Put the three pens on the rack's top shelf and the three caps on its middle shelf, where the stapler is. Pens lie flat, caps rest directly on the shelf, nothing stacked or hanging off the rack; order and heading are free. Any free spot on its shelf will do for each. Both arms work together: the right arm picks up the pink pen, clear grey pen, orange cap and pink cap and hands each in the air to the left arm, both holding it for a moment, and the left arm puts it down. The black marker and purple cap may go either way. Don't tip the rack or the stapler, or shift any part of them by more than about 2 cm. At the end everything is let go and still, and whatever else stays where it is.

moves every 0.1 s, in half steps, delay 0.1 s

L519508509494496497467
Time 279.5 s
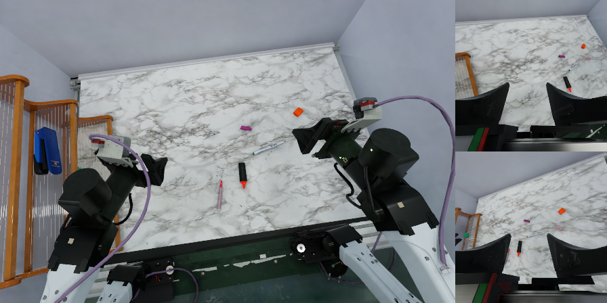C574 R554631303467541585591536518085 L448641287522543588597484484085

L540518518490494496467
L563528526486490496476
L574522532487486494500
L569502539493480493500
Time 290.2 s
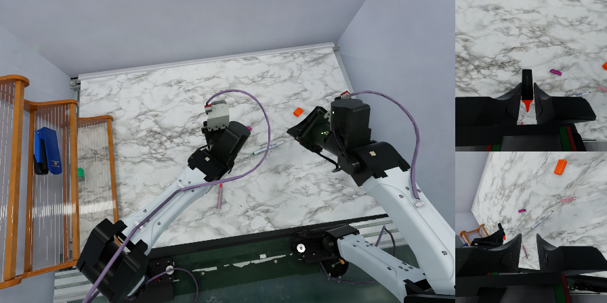C574 R550651308477576560578551465035 L491666316488560579598496518025

R499512508483520505500 L464416549507508491490
R499512508481522505500 L465416543507512491490
R496516510477524504500 L458410548507512491490
R499512508483520503500 L467416541509510491490
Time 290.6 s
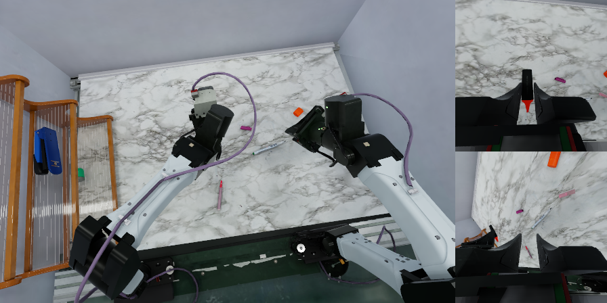C574 R550655309480581554574549454035 L483662322489562578598495518025

R499514504483520503500 L459412540511510492490
R499514504481522503500 L460414536511512492490
R499520508477526503500 L451408539511514494490
R499514508482520501500 L460408536513510492490
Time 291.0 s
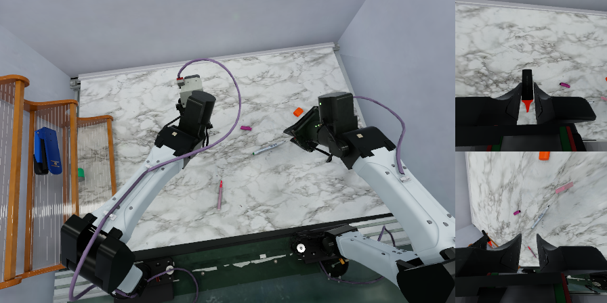C574 R549659310482586548568546443035 L474658328489564576598495518025

R499516504482522501500 L456402536515510492490
R500516502482522501500 L459406532515512492490
R499520506480526501500 L448402532515514494490
R499516504484520499500 L457406530517512495490
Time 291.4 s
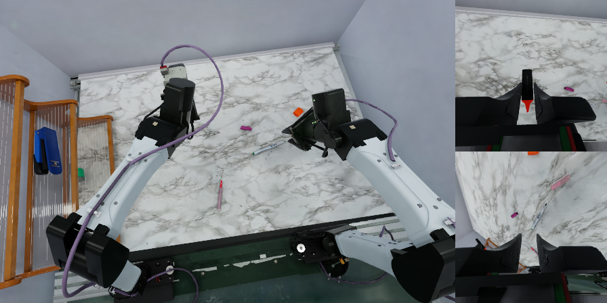C574 R549662310485590541562541433035 L465654332490564576598494517025

R502518502482522499500 L453402527519512495490
R502518500480524497500 L456402523519514495490
R503522505478528497500 L445392526519514495490
R504518503482522497500 L456394523521512495490
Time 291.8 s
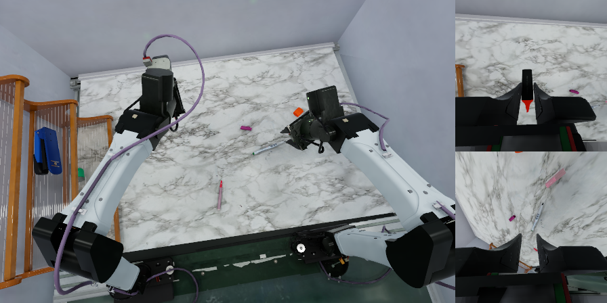C574 R549666311488593534554535424035 L455650335492565576599494516025

R505520497481522495500 L450390521523512496490
R505520497481524495500 L453396515521514497490
R506524499477528494500 L443390513521514497490
R505520497481522495500 L453390515523512497490
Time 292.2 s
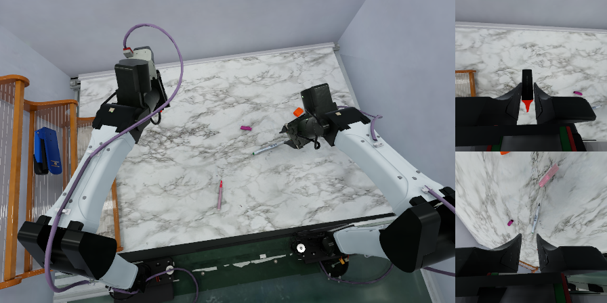C574 R548670312491596527547528416035 L445645338493564576599494515025

R507532495479520493500 L449390512524512500490
R507544495477518490500 L452392507522514499490
R507558497472518487500 L443386505524516500490
R507546495477514490500 L455390505524512500490
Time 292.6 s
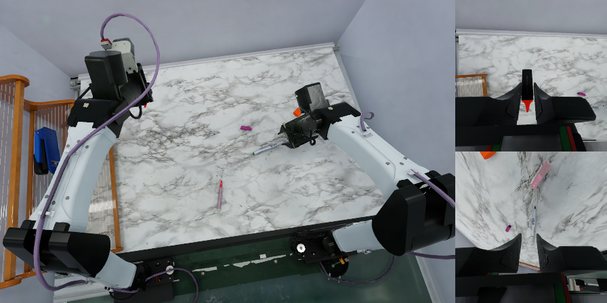C574 R548677312495598518540518410035 L435640339494563578599493514025

R507538493481510491500 L449390502526512502490
R507528493485506492500 L452390496524514504490
R507534495483506489500 L444380495526516504490
R507528495485504492500 L454384497528512502490
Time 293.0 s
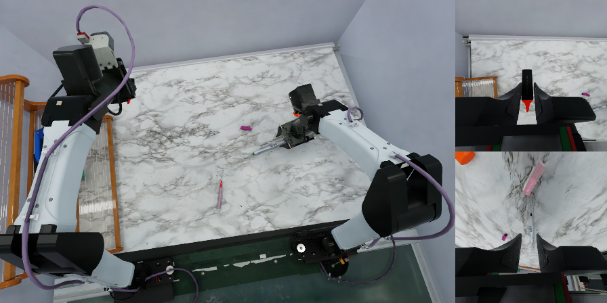C574 R548683312497599511538511408035 L425635339494562579599494513025

R507516491489504492500 L450386494528512504490
R507500491493502493500 L453390489525514506490
R507494493495502493500 L446380485527516506490
R507494493495502493500 L457384489527514506490
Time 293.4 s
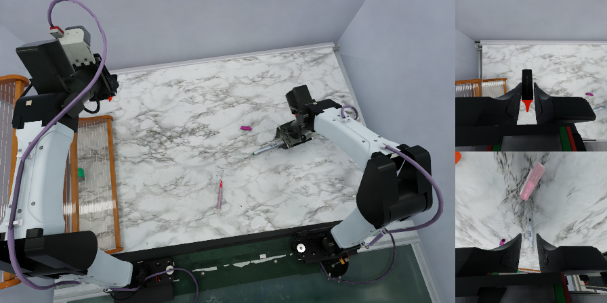C574 R548686312498600508537508408035 L415629338494559580599494512025

R507494493495502493500 L456388485527514508490
R505496493497502495500 L459388479527516508490
R505500493 L451382476529516511490
R503502494 L459386479527514508490
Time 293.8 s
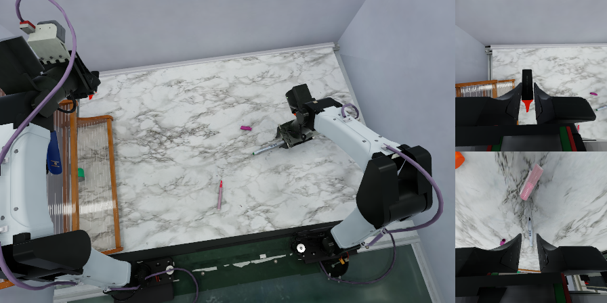C574 R549685312500600507537506407035 L405625336494557582599496510025

R503502496 L457382475529514511490
L462380470528516513490
L455380465528516515490
L466390470526514512490
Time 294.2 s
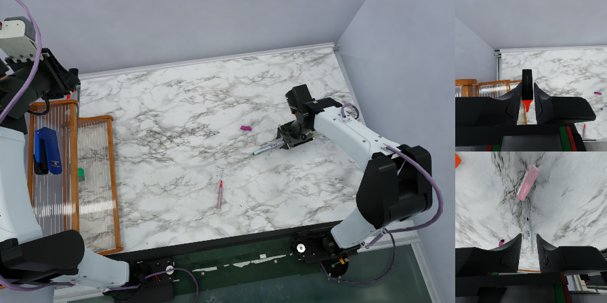C574 R549685311501600506536505407035 L395619333493554584600497509025

L463390466526510512490
L463396464526510512490
L452396458526508514490
L463398464526506514490
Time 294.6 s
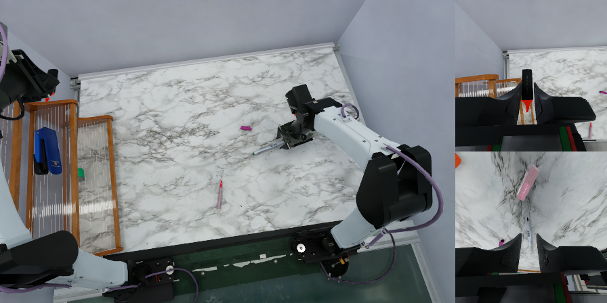C574 R549685311501600506536505407035 L385616329492552585599499510025

L459400463526502514490
L459406463524500512490
L448410457522496512490
L457412463522498512490
